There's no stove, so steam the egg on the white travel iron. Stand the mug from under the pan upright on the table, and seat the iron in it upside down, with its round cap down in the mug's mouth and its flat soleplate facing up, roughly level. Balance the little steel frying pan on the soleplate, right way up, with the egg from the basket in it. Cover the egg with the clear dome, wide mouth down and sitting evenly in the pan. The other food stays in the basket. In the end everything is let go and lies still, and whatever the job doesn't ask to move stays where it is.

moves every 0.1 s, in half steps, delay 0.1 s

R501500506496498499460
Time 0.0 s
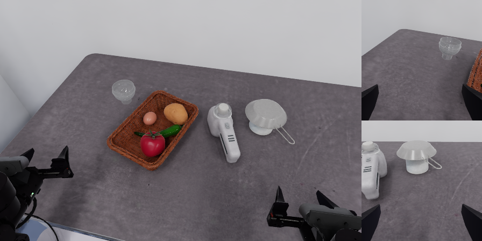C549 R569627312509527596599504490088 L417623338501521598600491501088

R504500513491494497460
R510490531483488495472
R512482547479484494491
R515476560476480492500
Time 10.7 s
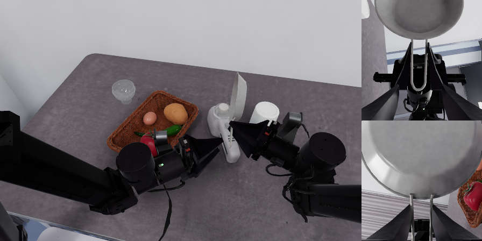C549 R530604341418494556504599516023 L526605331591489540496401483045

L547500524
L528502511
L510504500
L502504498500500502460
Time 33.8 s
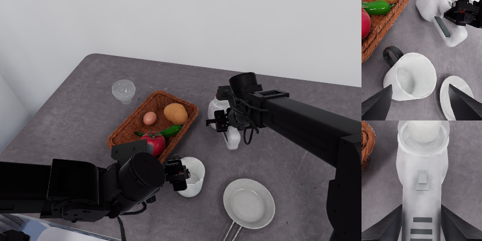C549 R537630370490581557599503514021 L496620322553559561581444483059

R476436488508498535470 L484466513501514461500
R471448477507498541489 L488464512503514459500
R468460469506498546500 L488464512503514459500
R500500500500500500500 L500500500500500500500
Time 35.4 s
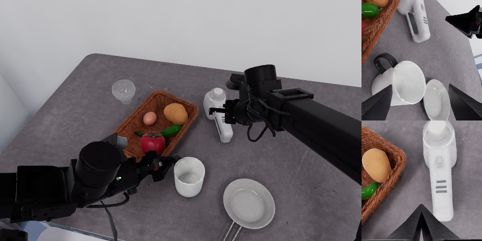C549 R533621366473575561596523514000 L492617325567547557567429480059

hold
R506510523498500488540
R509518541496500476540
R511524537495498474540
R511526527494498479540
R506522523497498482527
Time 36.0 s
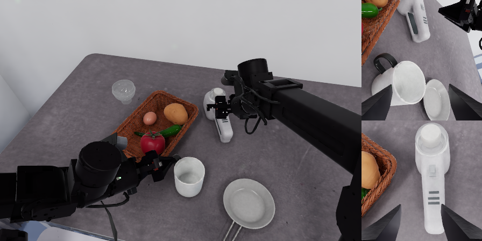C549 R535624373482579559598512514058 L492617324567547557567429480059

R508520521497500484512
R505518517498500486500
R505514515498500490500
R504514513498500490500
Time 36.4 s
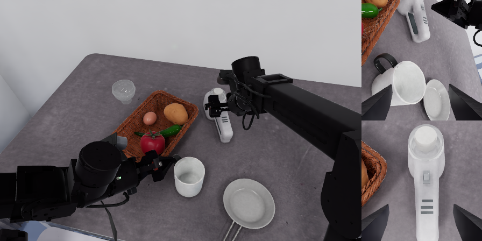C549 R535627377487581558599505514070 L492617325567547558567429480059

R504514511496500491500
R504514511496500491500
R502514512498500490500
R501510506499500494500
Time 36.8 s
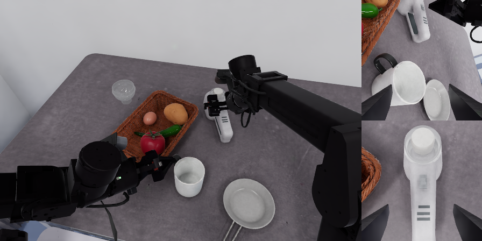C549 R536628380491582557599501514070 L492617325567547558567429480059

R502506502
R500504500
R500504500
R500504500
R500504500
R500504500
hold
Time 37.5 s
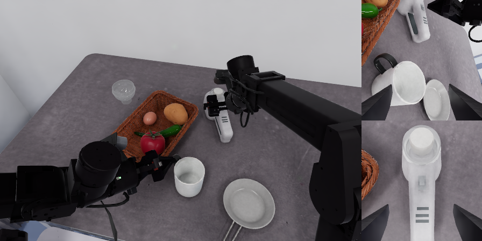C549 R536629380492582557599500514070 L492617325567547558567429480059

hold
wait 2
R500518514
R499534527500498498500
R497552539
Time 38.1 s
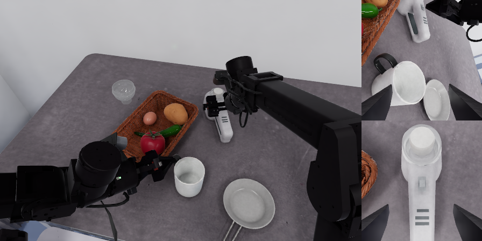C549 R536633382492583556599499514070 L492617325567547558567429480059

R496556545
R499544539
R499530529
R500518524
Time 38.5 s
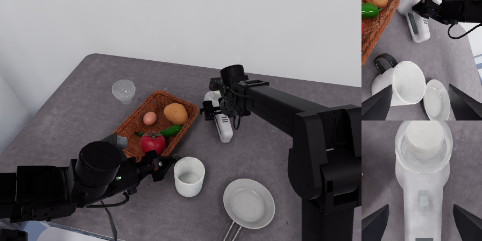C549 R535642388493583555599499515070 L492617325567547558567429480059

R501510516
R501504508
R501498504502500502460
R501498504502500502460
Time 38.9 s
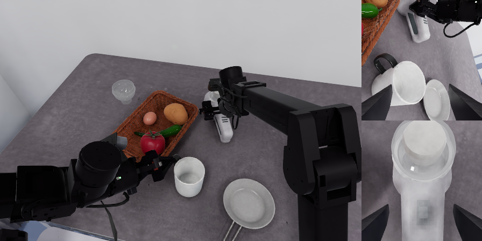C549 R535643390493582556599499515057 L492617325567547558567429480059

R502500502500500502460
R502500502500500502460
R500500502500500502460
R500500500500502500460
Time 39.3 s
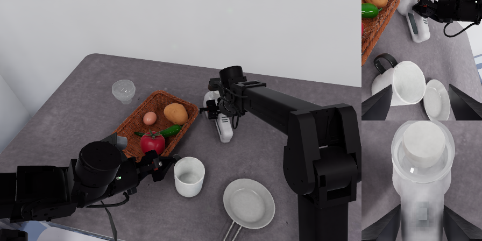C549 R535643390492582556599499515043 L492617325567547558567429480059

R500484502
R501466504502500502490
R500440502
R497414505507500503490
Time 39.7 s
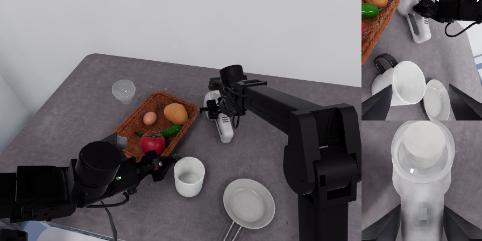C549 R535642389493584553599499515043 L492617325567547558567429480059

R496420511511500502490
R487418506513500514490
R482422493512500522490
R476422480512502534490
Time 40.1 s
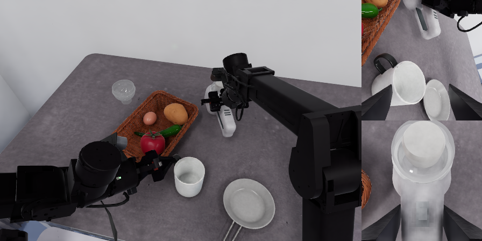C549 R534631387488583554599505515043 L492617325567547558567429480059

R471424475516502542490
R466432471517502548490
R462432470519502547490
R458430469521500547490 L498498502499502494500
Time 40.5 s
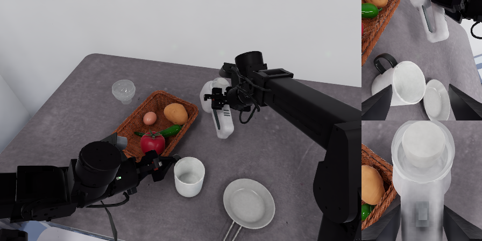C549 R531624379469576557595529512043 L492617325567547558567429480059

R456430467521500547490 L499496504500504488500
R457432463521500549490 L493490507500508478500
R456434461521500549490 L489484508500512467500
R456432459523500549490 L488478510499514462500
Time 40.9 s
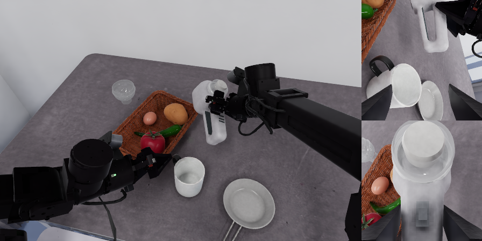C549 R524618367450560563582556511043 L490615327576536554554419477059

R454432457523500549490 L490472512499516460500
R452432456523498549490 L490470512499516460500
R451432454523498549490 L488470510501516461500
R455434453523498549490 L490470510501514461500
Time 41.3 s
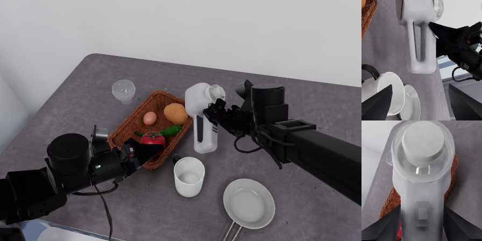C549 R518614358439544566566574512043 L487611330585519548534410475059

R457432455523500551490 L492470510499514462500
R460432456525500550490 L495470509500514464500
R462432458525500548490 L495472507500514465500
R475438476522500533490 L498480500502510477500
